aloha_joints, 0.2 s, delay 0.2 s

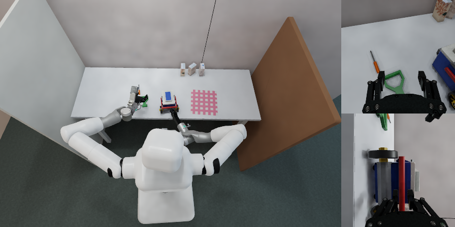R joints 69 48 -122 -116 5 45 -49, 458 -57 71, 90 42 -8, 9 1 100, 17. L joints -101 55 122 -112 -103 -3 33, 555 152 138, 86 -28 -43, -31 -95 0, 61. Camera -180 -25 1245, 46 -2 -89, -3 -100 1
[-1.754, 0.956, 2.128, -1.957, -1.802, -0.054, 0.569, 0.84, 1.199, 0.841, -2.125, -2.019, 0.090, 0.784, -0.863, 0.24]

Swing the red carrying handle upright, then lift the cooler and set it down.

[-1.754, 0.956, 2.128, -1.957, -1.802, -0.054, 0.569, 0.85, 1.200, 0.817, -2.110, -1.986, 0.100, 0.775, -0.850, 0.23]
